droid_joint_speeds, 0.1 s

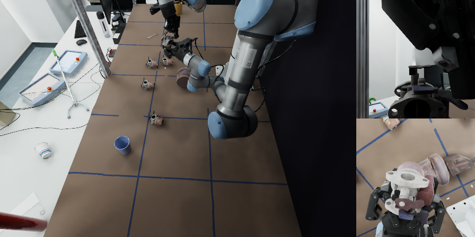R joints 42 -12 86 -127 137 88, 424 110 416, -30 17 -94, -51 -86 0, 7. L joints -24 -111 -98 -186 -62 -18, 479 95 348, 71 -71 0, -71 -71 0, 66. Camera 364 1093 1017, 3 -56 -83, -100 -4 -1

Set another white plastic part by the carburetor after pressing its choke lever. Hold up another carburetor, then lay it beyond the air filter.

[0.17, 0.07, 0.36, -0.48, -0.23, -0.61, 0.99, 0.00, 0.00, 0.00, 0.00, 0.00, 0.00, 0.70]
